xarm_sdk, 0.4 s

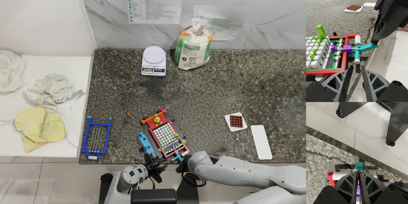R 289 -170 57, 29 15 -94, -49 87 -1, 2. L 293 -81 58, 41 -72 -55, -88 -47 -5, 20. Camera 8 12 1236, 47 -2 -88, -2 -100 2
right.set_servo_cartesian([289.2, -170.2, 56.7, -179.3, 19.2, -150.6])
right.set_gripper_position(19)
left.set_servo_cartesian([293.3, -81.3, 58.0, -174.6, -56.2, -66.7])
left.set_gripper_position(205)

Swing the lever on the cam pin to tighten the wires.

right.set_servo_cartesian([288.3, -170.7, 45.6, -179.4, 19.2, -150.7])
right.set_gripper_position(11)
left.set_servo_cartesian([293.3, -81.4, 58.0, -174.6, -56.1, -66.7])
left.set_gripper_position(206)
